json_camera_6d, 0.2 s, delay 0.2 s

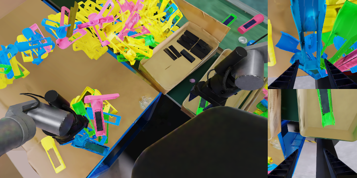R 267 64 745, -19 39 90, 82 56 -8, 67. L -227 180 736, 0 34 94, 73 -64 23, 64. Camera 878, 0 -35 -94
{"right": {"position": [0.267, 0.064, 0.745], "rotation": [0.539, -0.725, 0.430, 0.822, 0.565, -0.078], "gripper": 0.067}, "left": {"position": [-0.227, 0.180, 0.736], "rotation": [-0.679, -0.691, 0.247, 0.734, -0.638, 0.231], "gripper": 0.064}}

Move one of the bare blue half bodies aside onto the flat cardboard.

{"right": {"position": [0.150, 0.022, 0.718], "rotation": [0.486, -0.642, 0.593, 0.796, 0.605, 0.004], "gripper": 0.069}, "left": {"position": [-0.227, 0.182, 0.743], "rotation": [-0.677, -0.693, 0.250, 0.736, -0.637, 0.228], "gripper": 0.006}}
